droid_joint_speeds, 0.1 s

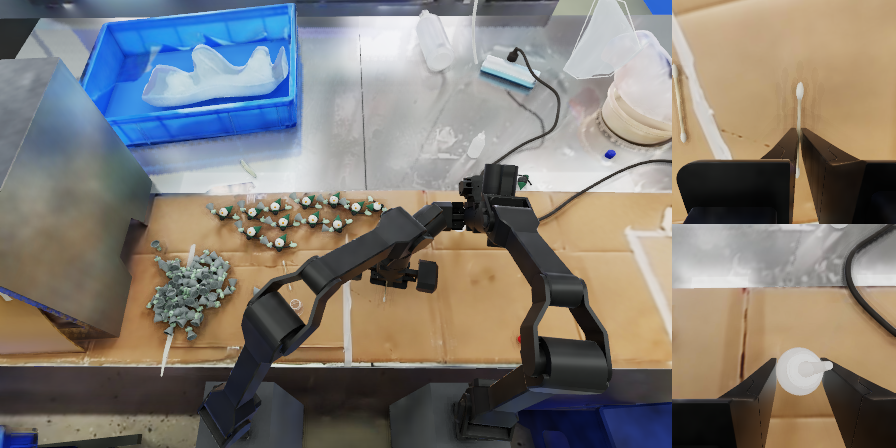R joints -5 97 62 -21 -3 -4, 418 -262 82, 56 -1 -83, -1 -100 0, 29. L joints -49 122 98 -66 0 -39, 267 -77 45, 0 0 -100, -18 -98 0, 2. Camera -21 24 833, 48 1 -87, 1 -100 -1

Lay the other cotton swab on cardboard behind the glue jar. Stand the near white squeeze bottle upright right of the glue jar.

[0.48, -0.60, -0.61, -0.02, -0.24, -0.38, 0.78, 0.61, -0.55, -0.88, 0.34, 0.00, 0.61, 1.00]
